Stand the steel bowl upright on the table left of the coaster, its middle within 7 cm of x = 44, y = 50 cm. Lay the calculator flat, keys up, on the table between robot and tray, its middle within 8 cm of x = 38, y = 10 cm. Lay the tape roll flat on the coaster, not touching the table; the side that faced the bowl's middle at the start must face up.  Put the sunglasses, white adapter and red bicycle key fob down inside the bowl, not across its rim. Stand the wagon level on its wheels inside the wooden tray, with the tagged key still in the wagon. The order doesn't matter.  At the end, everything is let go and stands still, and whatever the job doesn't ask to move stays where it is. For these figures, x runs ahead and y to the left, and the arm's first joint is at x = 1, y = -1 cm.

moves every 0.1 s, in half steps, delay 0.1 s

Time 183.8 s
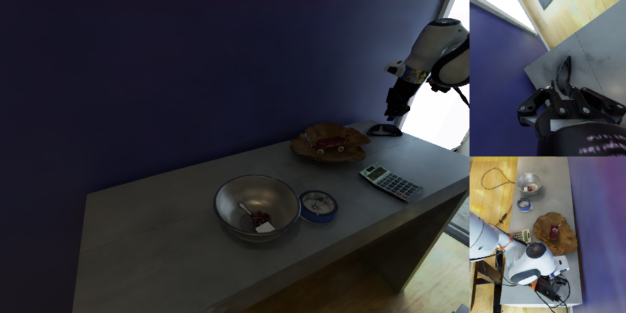C532 R647592465504595531491532405030e671450371

R499496497
hold
hold
hold
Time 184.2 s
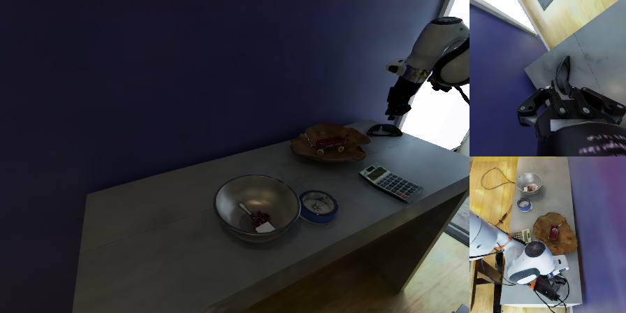C532 R647591465504595532491532406030e671449371

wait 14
R498524511500496500500
R498542518501494498500
R498556522499492497500
R497558527499492497500
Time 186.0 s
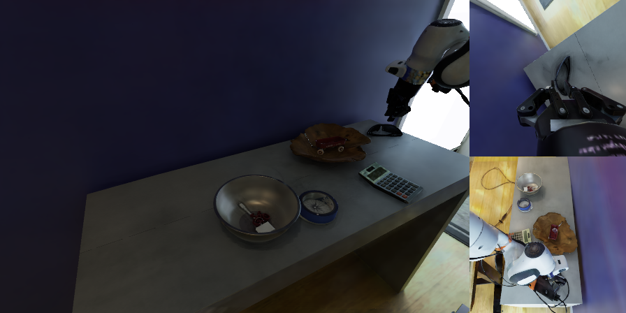C532 R648594465503595532494532405030e670451373

R496552528
R496542528
R497532527
R496526524
